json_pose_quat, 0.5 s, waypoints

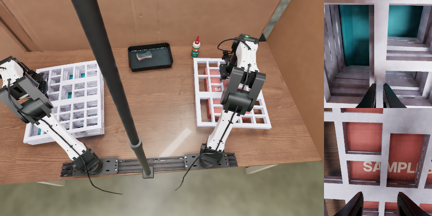R 366 -386 138, 5 0 -100, -5 -100 0, 38. L 339 519 99, 4 -1 -100, 14 -99 2, 8. Camera -162 -45 873, 47 -2 -88, -5 -100 -1
{"right": {"position": [0.366, -0.386, 0.138], "rotation": [0.001, -0.999, 0.024, -0.026], "gripper": 0.038}, "left": {"position": [0.339, 0.519, 0.099], "rotation": [0.008, 0.997, 0.068, 0.022], "gripper": 0.008}}

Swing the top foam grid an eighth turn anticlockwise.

{"right": {"position": [0.366, -0.324, 0.159], "rotation": [0.000, -0.999, 0.019, -0.031], "gripper": 0.039}, "left": {"position": [0.311, 0.513, 0.115], "rotation": [-0.003, 0.973, 0.229, 0.032], "gripper": 0.000}}
